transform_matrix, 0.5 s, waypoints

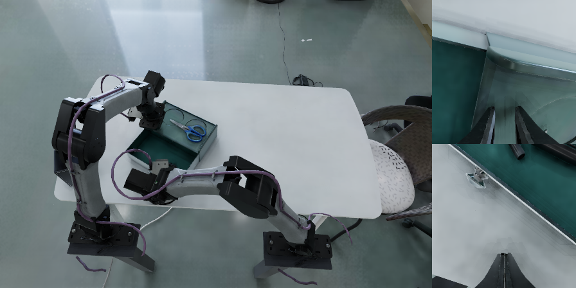R 160 159 40, 38 24 -89, 18 -97 -18, 0. L 394 193 84, 17 -5 -98, 97 -19 18, 16. Camera -171 -38 918, 51 1 -86, 5 -100 2
right matrix: 0.905 0.184 0.384 0.160 0.094 -0.966 0.242 0.159 0.415 -0.183 -0.891 0.040; gripper: 0.000
left matrix: 0.196 0.966 0.169 0.394 0.980 -0.190 -0.053 0.193 -0.018 0.176 -0.984 0.084; gripper: 0.016

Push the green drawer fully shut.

right matrix: 0.898 0.210 0.386 0.174 0.102 -0.954 0.282 0.157 0.427 -0.214 -0.878 0.059
left matrix: 0.180 0.968 0.175 0.397 0.983 -0.173 -0.054 0.192 -0.022 0.182 -0.983 0.069; gripper: 0.015
